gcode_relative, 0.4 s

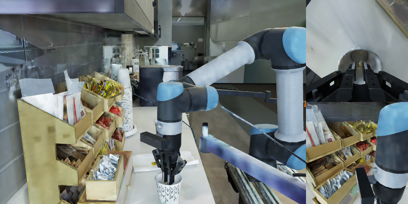R 426 362 117, 0 0 -100, 72 -70 0, 13. Camera 432 1108 542, 6 -97 -23, -100 -6 0

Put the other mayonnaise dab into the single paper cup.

G91 G1 X-0.3 Y-0.3 Z-1.2 A-0.2 B0.2 C0.0 S19.1
